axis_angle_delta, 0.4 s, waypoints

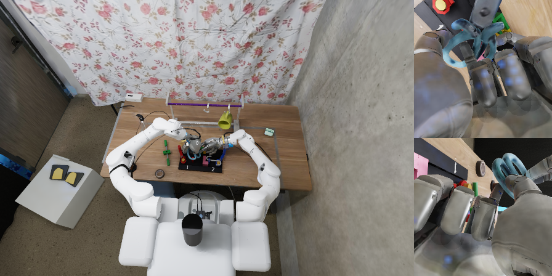R 444 37 162, -78 62 -2, -38 -45 81, 7, tips -55 -153 232, -54 -167 233, -29 -143 139, -8 -144 135, 11 -149 126. L 426 102 191, 25 41 -88, 25 -90 -35, 18, tips -62 153 219, -61 179 220, -33 154 124, -12 156 120, 8 162 113. Camera -193 -43 1420, 51 2 -86, 5 -100 0

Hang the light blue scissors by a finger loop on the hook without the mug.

right position: 0.0 0.0 0.0; rotation: -0.06 -0.90 -0.43 0.1; gripper: 0.0; thumb: 0.0 0.0 0.0; index: 0.0 0.0 0.0; ring: 0.0 0.0 0.0
left position: -0.3 -0.4 1.0; rotation: 0.18 0.96 0.21 0.2; gripper: 2.2
